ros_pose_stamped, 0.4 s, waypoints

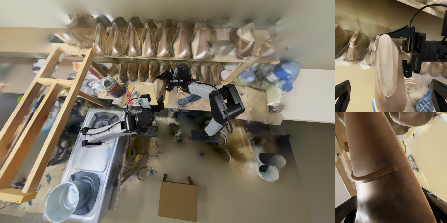R 332 123 158, 15 93 -33, -23 -29 -93, 80. L 190 138 198, 97 -15 -17, -9 -94 33, 97. Camera -63 12 718, 30 7 -95, 10 -99 -4
right_pose: {position: {x: 0.3319, y: 0.1227, z: 0.1582}, orientation: {x: -0.803, y: 0.139, z: 0.005, w: 0.579}}
right_gripper: {position: 0.0797}
left_pose: {position: {x: 0.1897, y: 0.1380, z: 0.1980}, orientation: {x: 0.762, y: 0.071, z: 0.624, w: 0.156}}
left_gripper: {position: 0.0970}

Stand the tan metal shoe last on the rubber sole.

right_pose: {position: {x: 0.3379, y: 0.1258, z: 0.1715}, orientation: {x: -0.797, y: 0.131, z: -0.004, w: 0.589}}
right_gripper: {position: 0.0404}
left_pose: {position: {x: 0.1898, y: 0.1383, z: 0.1980}, orientation: {x: 0.762, y: 0.070, z: 0.625, w: 0.154}}
left_gripper: {position: 0.0982}
